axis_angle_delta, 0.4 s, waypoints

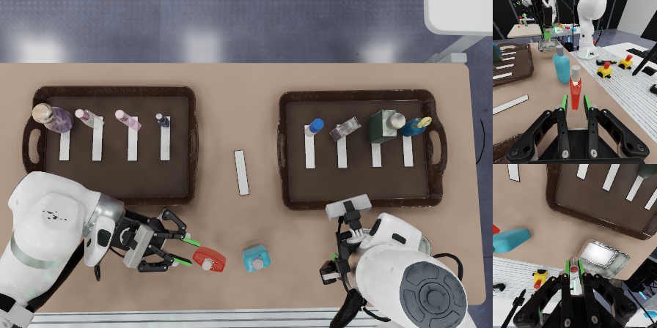R 347 -201 133, 0 0 -100, 30 -95 0, 23. L 352 115 74, -37 -84 -40, -91 40 0, 40. Camera 465 13 854, 10 -3 -99, 0 -100 3

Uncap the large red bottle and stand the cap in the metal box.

right position: 0.5 -8.8 -5.3; rotation: 0.03 -0.01 -1.00 18.1; gripper: 0.0
left position: 0.0 0.0 0.0; rotation: -0.83 0.21 -0.51 0.1; gripper: 4.0
